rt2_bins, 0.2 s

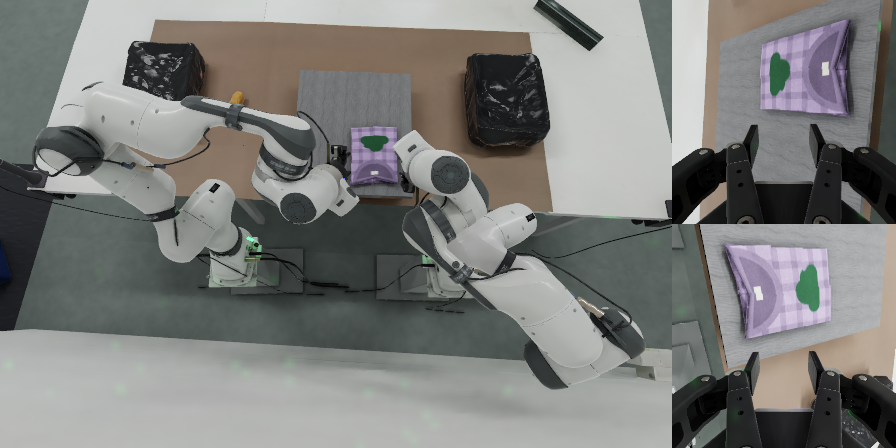R 188 -168 257, 48 7 -88, 88 -8 47, 50. L 181 0 259, 64 -28 -72, -76 -8 -64, 51. Camera -221 8 1101, 25 1 -97, 5 -100 0

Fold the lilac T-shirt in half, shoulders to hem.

0 129 122 137 129 128 128 110 128 135 137 128 127 129 110
